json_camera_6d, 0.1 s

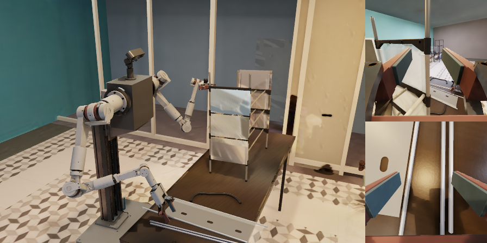R -60 512 1726, 44 87 21, -33 38 -86, 78. L 172 -220 2107, 8 20 -98, -99 8 -7, 49. Camera 1114, 0 -94 -34
{"right": {"position": [-0.060, 0.512, 1.726], "rotation": [0.833, -0.312, -0.457, -0.332, 0.380, -0.863], "gripper": 0.078}, "left": {"position": [0.172, -0.220, 2.107], "rotation": [-0.066, -0.976, -0.208, -0.994, 0.082, -0.068], "gripper": 0.049}}

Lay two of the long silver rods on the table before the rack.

{"right": {"position": [-0.100, 0.536, 1.706], "rotation": [0.836, -0.277, -0.473, -0.388, 0.310, -0.868], "gripper": 0.078}, "left": {"position": [0.172, -0.220, 2.107], "rotation": [-0.067, -0.976, -0.208, -0.994, 0.082, -0.067], "gripper": 0.050}}
